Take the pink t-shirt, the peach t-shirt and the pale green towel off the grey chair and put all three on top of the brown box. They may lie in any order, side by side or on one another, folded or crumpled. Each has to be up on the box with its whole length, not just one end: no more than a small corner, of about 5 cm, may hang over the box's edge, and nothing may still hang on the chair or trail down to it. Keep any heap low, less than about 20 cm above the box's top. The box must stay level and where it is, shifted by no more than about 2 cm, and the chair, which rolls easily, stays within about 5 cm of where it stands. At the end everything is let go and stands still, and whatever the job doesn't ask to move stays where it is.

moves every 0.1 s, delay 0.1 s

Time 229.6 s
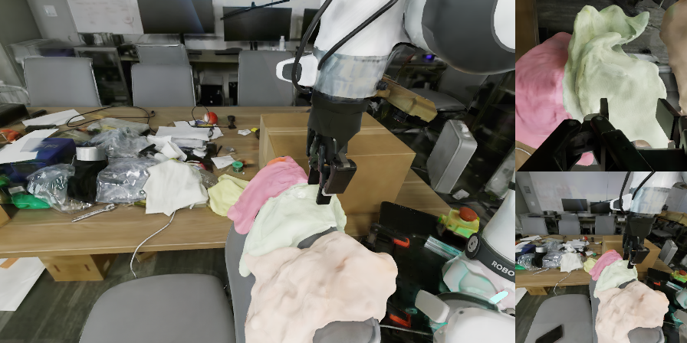C536 R525573333499600501510501401050e639469320

R500510505
R500510505
R500510505
R499511505
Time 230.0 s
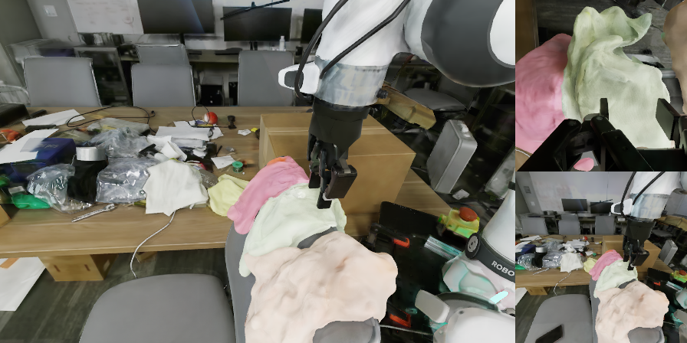C536 R526575333499600501510501401050e639469320

R498512505
R497511505
R497512504
R497512504
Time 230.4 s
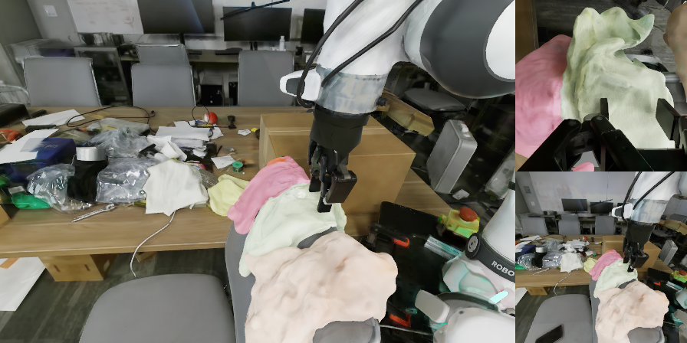C536 R526577333498600501510501401050e638469320

R497512504
R497513504
R496513504
R497513504
